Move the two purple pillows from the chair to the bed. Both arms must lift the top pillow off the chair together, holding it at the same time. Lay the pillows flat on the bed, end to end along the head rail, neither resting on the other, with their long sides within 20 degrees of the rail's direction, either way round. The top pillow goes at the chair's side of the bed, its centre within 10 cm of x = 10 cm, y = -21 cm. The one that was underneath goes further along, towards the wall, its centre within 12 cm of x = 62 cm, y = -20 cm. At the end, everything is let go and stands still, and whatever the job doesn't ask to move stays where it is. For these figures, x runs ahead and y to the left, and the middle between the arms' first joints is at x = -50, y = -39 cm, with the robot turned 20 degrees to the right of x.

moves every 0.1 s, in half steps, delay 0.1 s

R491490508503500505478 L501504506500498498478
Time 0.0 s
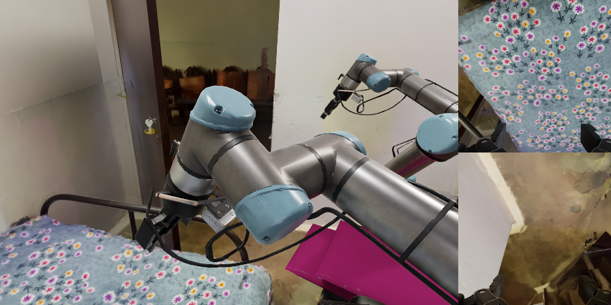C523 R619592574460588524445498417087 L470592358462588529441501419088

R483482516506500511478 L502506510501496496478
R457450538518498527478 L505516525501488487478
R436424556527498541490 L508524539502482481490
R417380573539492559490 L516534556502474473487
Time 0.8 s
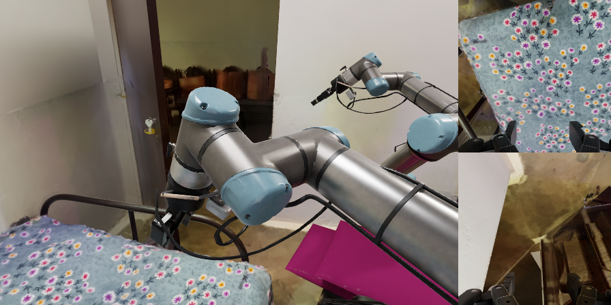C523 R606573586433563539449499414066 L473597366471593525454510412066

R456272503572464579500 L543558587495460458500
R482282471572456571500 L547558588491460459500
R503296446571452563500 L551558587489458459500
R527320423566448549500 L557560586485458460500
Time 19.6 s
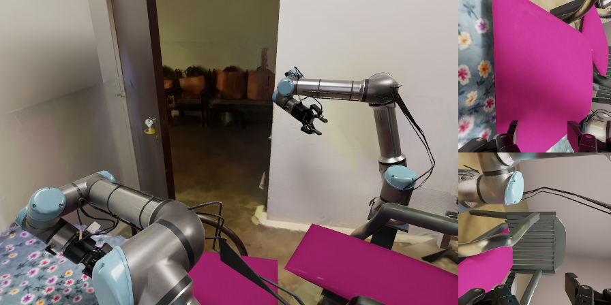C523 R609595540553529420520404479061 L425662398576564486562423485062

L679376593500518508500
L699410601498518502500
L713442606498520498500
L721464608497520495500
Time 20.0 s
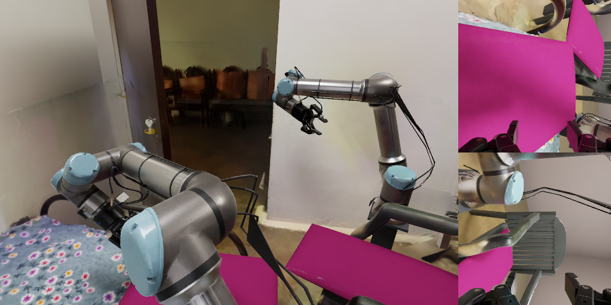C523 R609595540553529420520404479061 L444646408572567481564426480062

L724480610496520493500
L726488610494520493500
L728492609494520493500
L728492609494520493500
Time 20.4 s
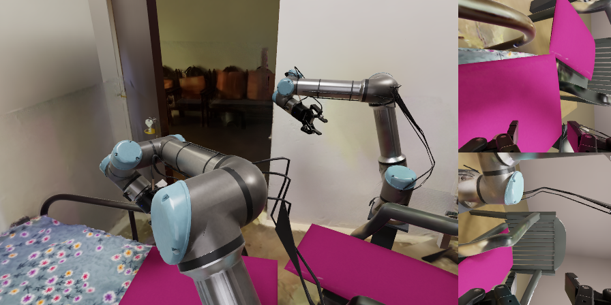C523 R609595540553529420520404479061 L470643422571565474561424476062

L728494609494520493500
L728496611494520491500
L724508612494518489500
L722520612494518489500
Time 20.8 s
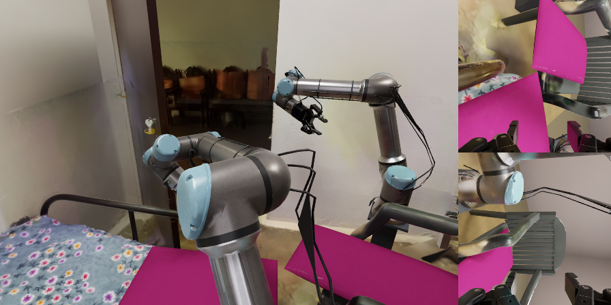C523 R609595540553529420520404479061 L497643435570563467556422473062

L716542614491518486500
L712564614488516484500
L702590615488516480500
L694608614485514479500
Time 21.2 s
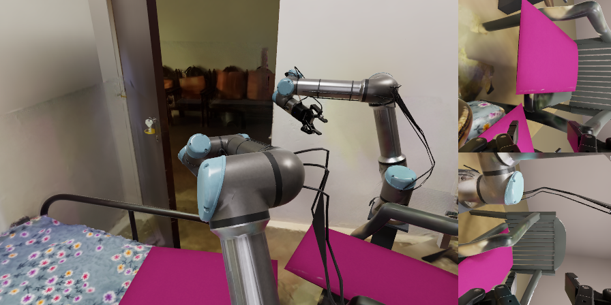C523 R609595540553529420520404479061 L519646448571559460551419471062

L681626609485512477500
L670638607485510477500
L647632594485508479500
L628624583486508481500
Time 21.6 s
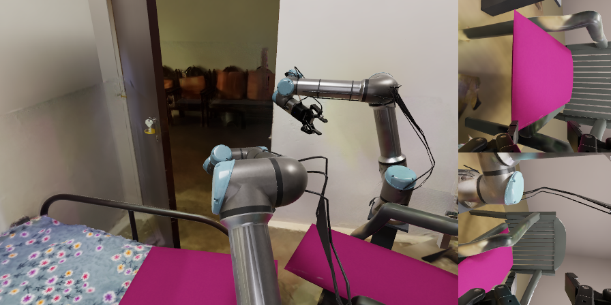C523 R609595540553529420520404479061 L544661463573549453541413473062

L599598563488506484500
L575576547491504488500
L549548528494502491500
L530528516495502495500
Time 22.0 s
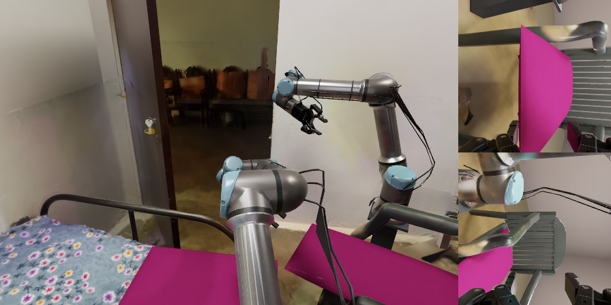C523 R609595540553529420520404479061 L556674472575541449534409476062

L518514508
L511506504
L506504501
L504502501
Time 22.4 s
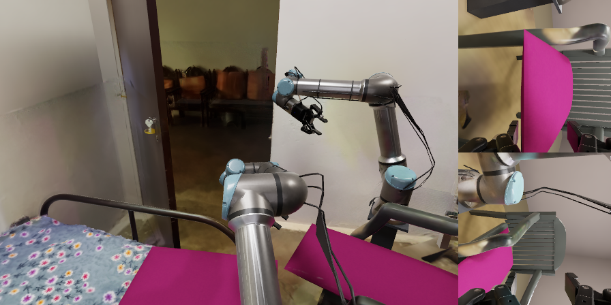C523 R609595540553529420520404479061 L559677473575540448532408477062

hold
hold
hold
hold
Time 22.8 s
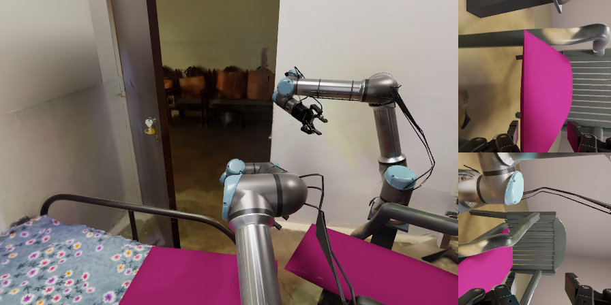C523 R609595540553529420520404479061 L559677473575539447532408478062

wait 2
L507508494
L512514489500500498500
L530536477496500493500
L546552466494500489500
L562562456493500487500
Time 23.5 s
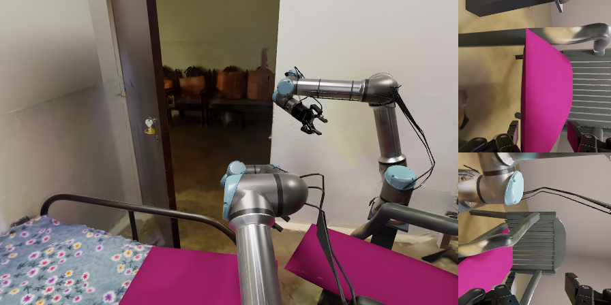C523 R609595540553529420520404479061 L560679472576538447532408478062

L571568448491500486500
L574562445492500490500
L574554445494500491500
L571540448495500495500
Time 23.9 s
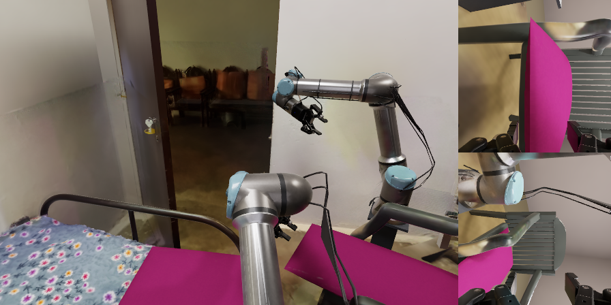C523 R609595540553529420520404479061 L569687466578532446526405482062

L568526453
L561516458
L555510462
L543506470
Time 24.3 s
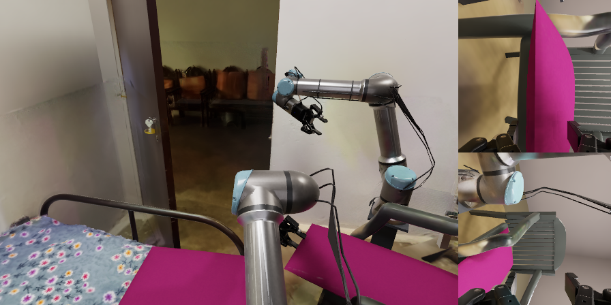C523 R609595540553529420520404479061 L577691461578530445525404483062

L532502477
L521500485
L512498491
L507498496
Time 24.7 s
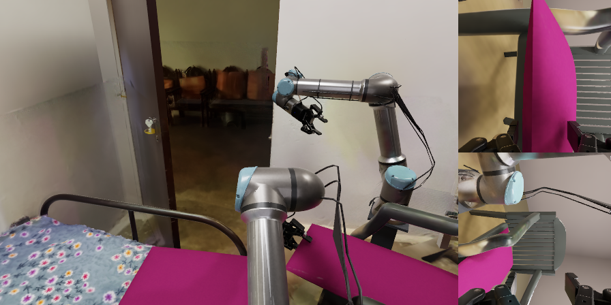C523 R609595540553529420520404479061 L581692458578529445525404484062

L504498499
hold
hold
hold
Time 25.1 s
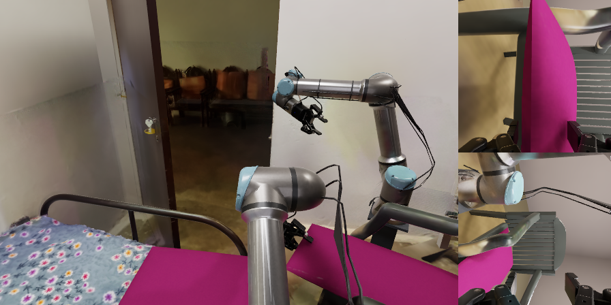C523 R609595540553529420520404479061 L582692457578530445525404483062

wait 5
L498498500500500500460
L498496500500500500460
L498496500500500500460
L498494500
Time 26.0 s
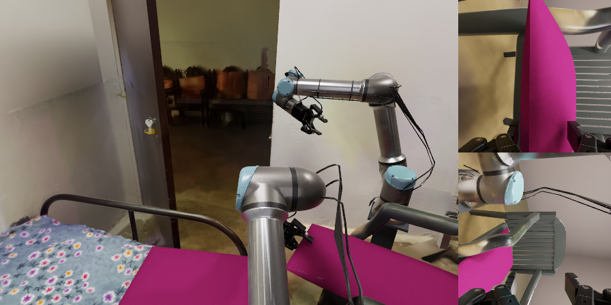C523 R609595540553529420520404479061 L582692457578530445525404483057

L498494500502500500460
L500494500500500500460
L493492495500500500461
L488492492500500500461
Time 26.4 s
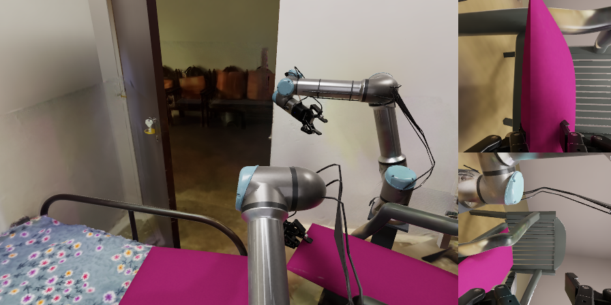C523 R609595540553529420520404479061 L582691457578530445524405483039

L470486482500500500461
L453482473
L438456466
L429430464500502500490
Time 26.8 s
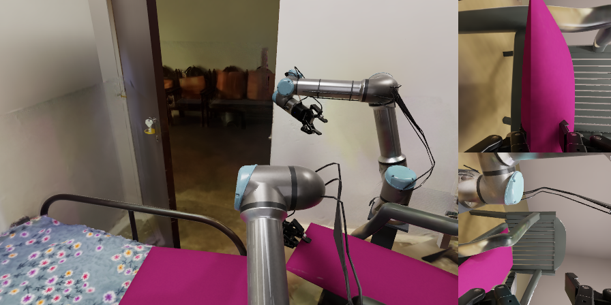C523 R609595540553529420520404479061 L580690456578530445524404483038

L441390472
L454358483500502500464
L468334493500502500466
L476318503502502500469
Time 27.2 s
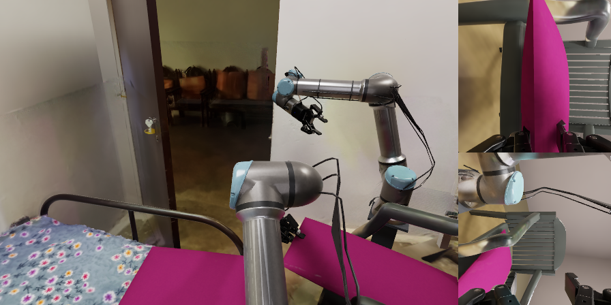C523 R609595540553529420520404479061 L572678452578529445524404483030

L477310509502500502472
L476306511502500502477
L470306514503500503481
L467306517503498503485
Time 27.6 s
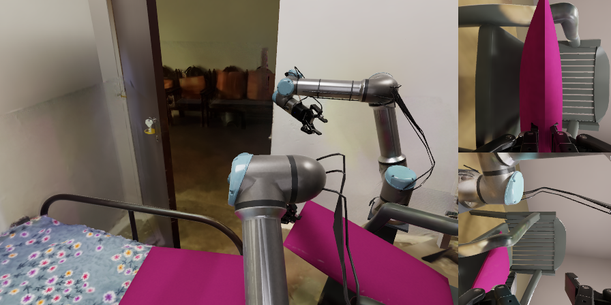C523 R609595540553529420520404479061 L570659453578530445524405483015

L463306520503498505485
L462308522503498505484
L460312523505498505490
L460316523505498505490
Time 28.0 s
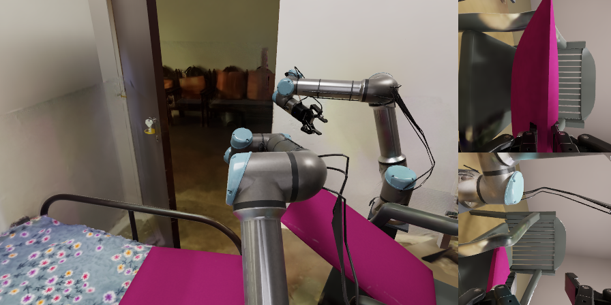C523 R609595540553529420520404479061 L565633456577532445526405482018

L463336520503498505490
L467356517503498505490
L474392514
L480420510
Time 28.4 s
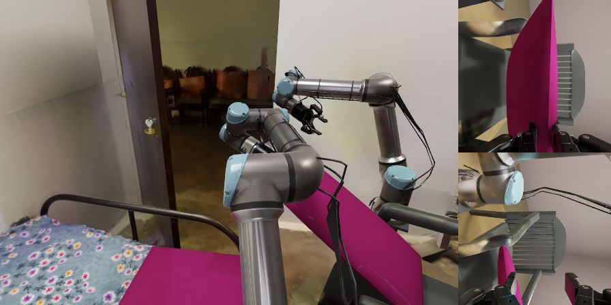C523 R609595540553529420520404479061 L561613459577535447529406480019

L487450507
L493472504
L496488501
L498496500
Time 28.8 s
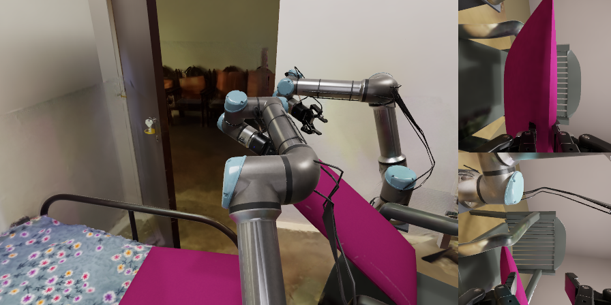C523 R609595540553529420520404479061 L559605460577536447530407479020

hold
hold
hold
hold
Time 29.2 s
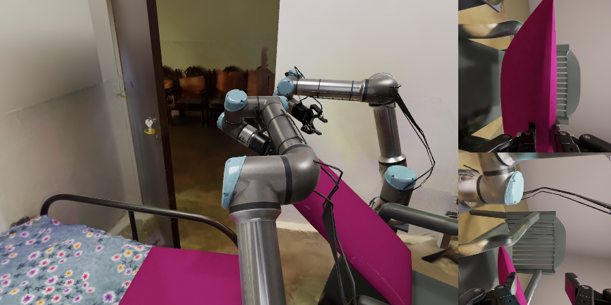C523 R609595540553529420520404479061 L559604460577536447530407479021

hold
hold
hold
hold
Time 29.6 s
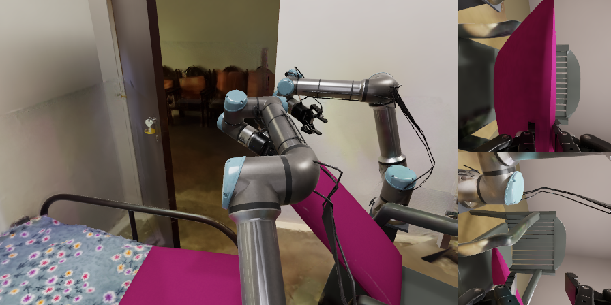C523 R609595540553529420520404479061 L559604460577536447530407480022

hold
hold
hold
hold
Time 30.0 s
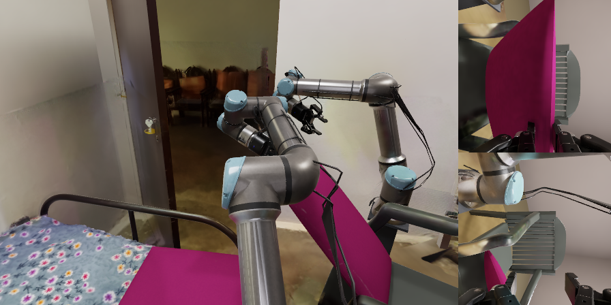C523 R609595540553529420520404479061 L559604460577536447530407480023

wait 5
L495506503
L491512506
L479530515
L466550524500502500490
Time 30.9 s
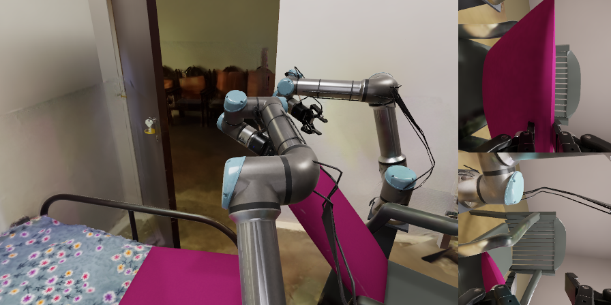C523 R609595540553529420520404479061 L559605460577536447530407480023

L455574530
L448592534498504502490
L458614525
L469630517
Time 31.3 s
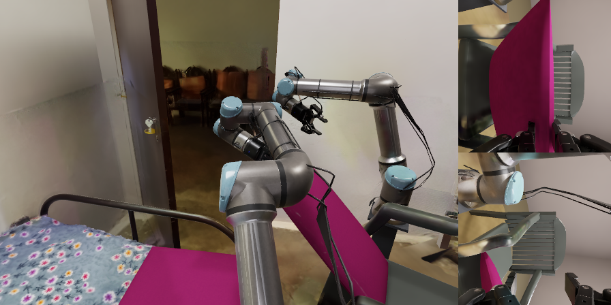C523 R609595540553529420520404479061 L554612463577536447530407480021

L498638498498502498480
L523644481498502498481
L545644464497502497481
L562638454497500497483
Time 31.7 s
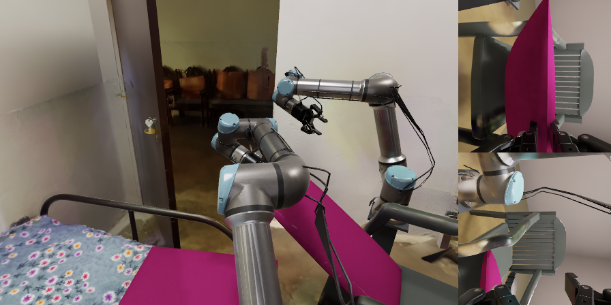C523 R609595540553529420520404479061 L552627464576536446530407480018

L571636448497500497483
L572636446497500497484
L569634449
L565634449
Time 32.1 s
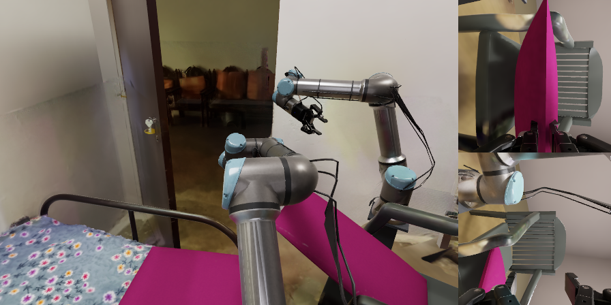C523 R609595540553529420520404479061 L560646458577534445528406482016

L558632455497500497490
L551630461
L546628466497500495490
L539628471497500495490
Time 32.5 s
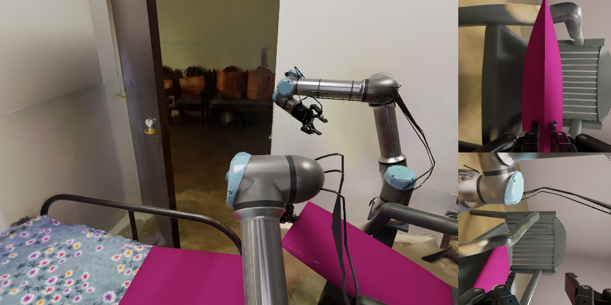C523 R609595540553529420520404479061 L567659454577533445527405482014

L530624477
L523618483
L514608489
L507598494
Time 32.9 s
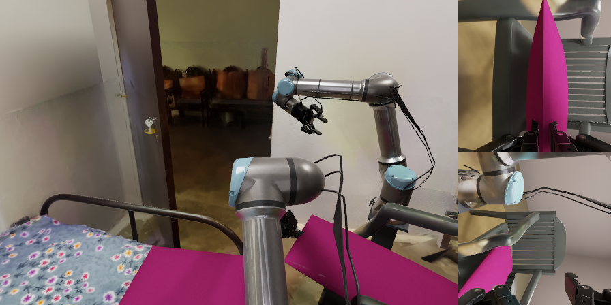C523 R609595540553529420520404479061 L571676450578530445525405483015

L503584497
L500572498
L500556498
L500542500
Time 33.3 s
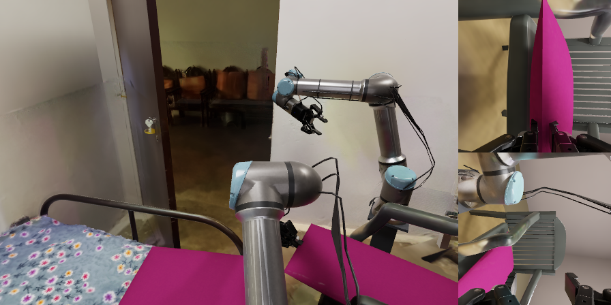C523 R609595540553529420520404479061 L572686450578530445525405483016

L500528500
L500518500
L500512500
L500508500
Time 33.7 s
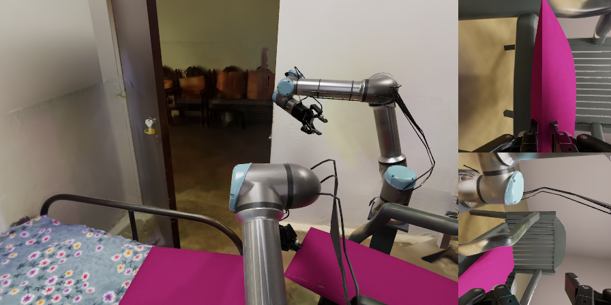C523 R609595540553529420520404479061 L572690450578530445525405483016

L500504500
hold
hold
hold
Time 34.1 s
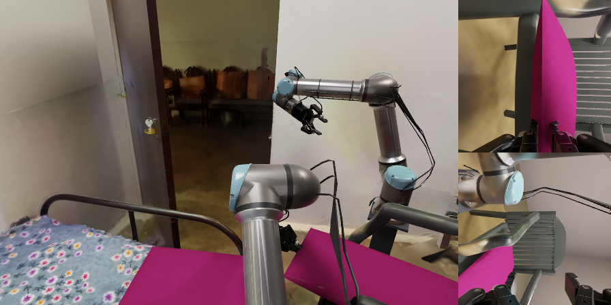C523 R609595540553529420520404479061 L572690450578530445525405484016

hold
L500498498500500500540
L500498498500500500540
L500498498500500500540
L500498500500500500540
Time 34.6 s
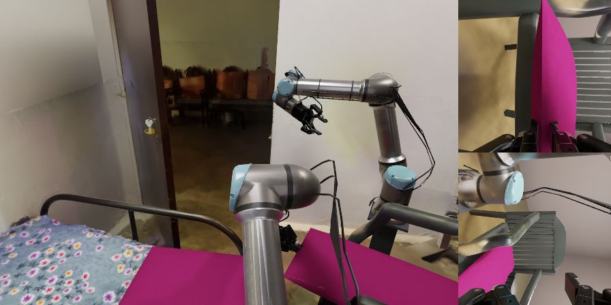C523 R609595540553529420520404479061 L572691450578530444525405483018

L500498500500500500540
L500498500500500500527
L505498497500500498512
L509500494500498498505
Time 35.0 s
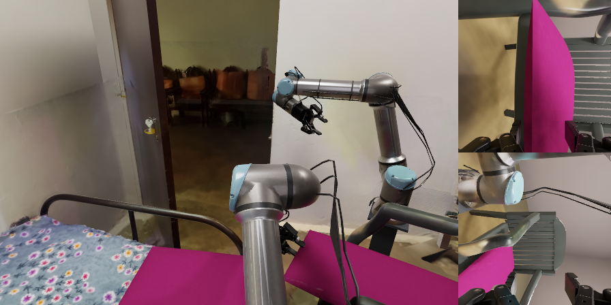C523 R609595540553529420520404479061 L572690450578530444525405484056

L520504488502496498500
L529506484502494498500
L529506484502494500500
L527506484502494500500
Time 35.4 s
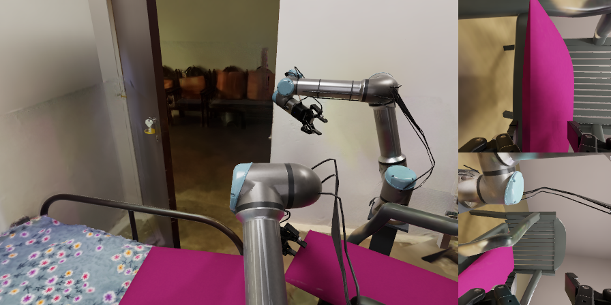C523 R609595540553529420520404479061 L573691449578529445524404484062

L520504490
L513504493
L507502496
L504502499
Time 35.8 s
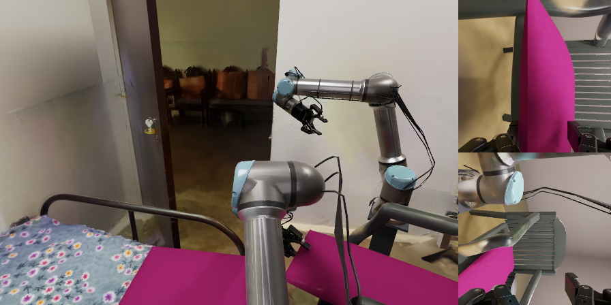C523 R609595540553529420520404479061 L576691447579530447525404483062

hold
hold
hold
L500500502500500500460
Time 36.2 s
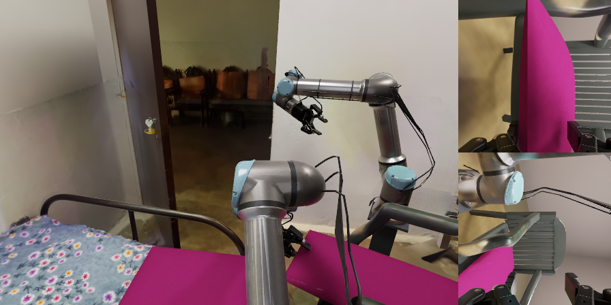C523 R609595540553529420520404479061 L577691447580530447525404483062

L500498500500500500460
L500496500500500500460
L500494500
L500494500500500500460
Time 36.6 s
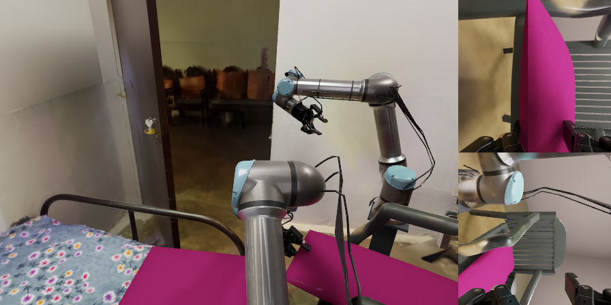C523 R609595540553529420520404479061 L577691447580530447525405483052

L498492500500500500460
L498486500500500500463
L498480500500500500464
L500460500500500500465
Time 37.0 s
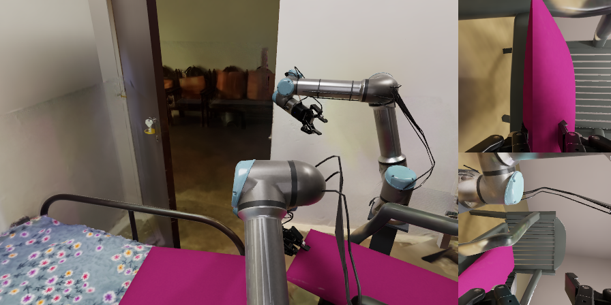C523 R609595540553529420520404479061 L577691447580530447525404483036

L500442500500500500465
L500418502
L498398502500502500467
L497380503500502500468
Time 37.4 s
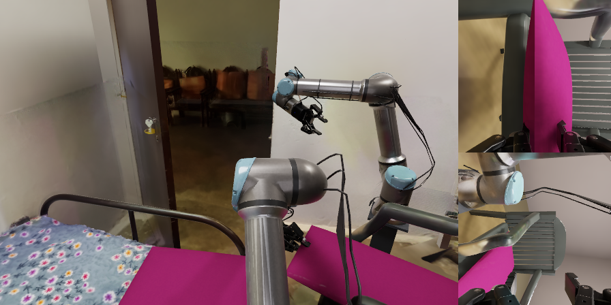C523 R609595540553529420520404479061 L577684447580529447525404484031

L495368503500502500472
L489356506500502502476
L486348509502502502480
L475336516503500503485
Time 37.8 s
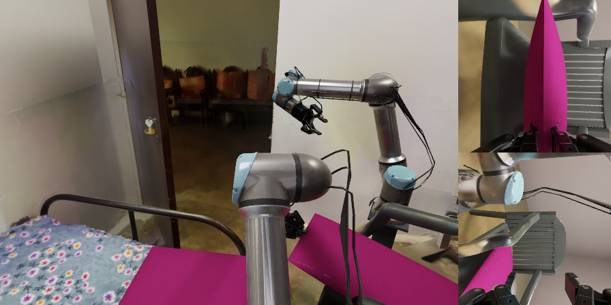C523 R609595540553529420520404479061 L577669447579530447525404484015

L465328520503500503486
L456320524503500503486
L451316527503500503485
L447312530503498505484
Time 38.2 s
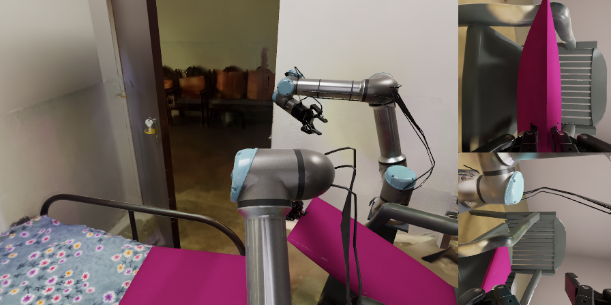C523 R609595540553529420520404479061 L573649450579531447526405482017

L445310530503498505484
L443312530503498505490
L445316530503498505490
L451336527
